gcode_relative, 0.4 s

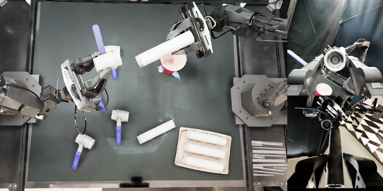R 95 -86 338, -56 76 32, -81 -44 -38, 32. L 45 86 339, 51 -81 31, -85 -42 31, 42. Camera -116 6 863, 15 -3 -99, 0 -100 4

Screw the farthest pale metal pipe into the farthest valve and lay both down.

T1 G91 G1 X0.1 Y7.7 Z0.7 A0.3 B-0.2 C0.2 S0.0
T2 G91 G1 X0.2 Y-2.4 Z1.6 A0.0 B-0.3 C0.4 S0.0
